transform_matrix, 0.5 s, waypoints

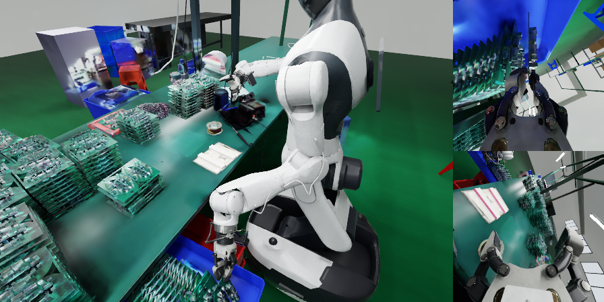R 432 -71 256, -13 98 -14, 45 18 87, 119. L 39 611 -55, -32 58 -74, -92 1 40, 4. Camera -118 861 703, 40 -67 -62, -86 -51 0
right matrix: -0.884 0.450 -0.130 0.432 -0.052 0.182 0.982 -0.071 0.465 0.874 -0.138 0.256; gripper: 0.119
left matrix: -0.240 -0.915 -0.324 0.039 -0.812 0.006 0.584 0.611 -0.533 0.403 -0.744 -0.055; gripper: 0.004

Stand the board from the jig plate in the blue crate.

right matrix: -0.885 0.448 -0.129 0.432 -0.051 0.182 0.982 -0.071 0.463 0.875 -0.138 0.256
left matrix: -0.248 -0.910 -0.331 0.040 -0.807 0.005 0.591 0.615 -0.536 0.414 -0.736 -0.060; gripper: 0.000
